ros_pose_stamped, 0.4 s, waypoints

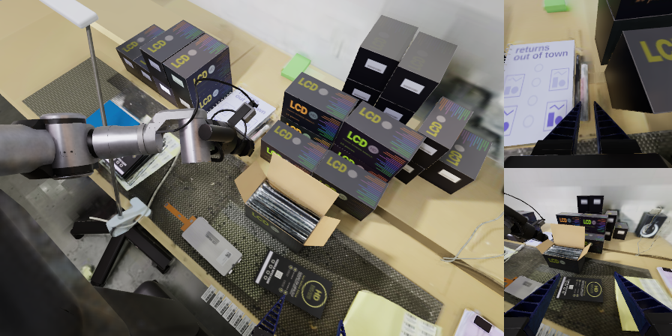R 242 -318 202, 92 27 -28, 28 -96 2, 103. L 546 68 26, 67 -6 -74, -9 -100 1, 26. Camera 176 -238 749, 37 30 -88, 63 -78 0
right_pose: {position: {x: 0.2420, y: -0.3181, z: 0.2024}, orientation: {x: -0.791, y: -0.122, z: -0.594, w: 0.077}}
right_gripper: {position: 0.1034}
left_pose: {position: {x: 0.5461, y: 0.0684, z: 0.0258}, orientation: {x: 0.932, y: -0.039, z: 0.359, w: 0.020}}
left_gripper: {position: 0.0260}

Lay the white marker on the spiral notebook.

left_pose: {position: {x: 0.5475, y: 0.0658, z: 0.0123}, orientation: {x: 0.932, y: -0.037, z: 0.359, w: 0.016}}
left_gripper: {position: 0.0047}
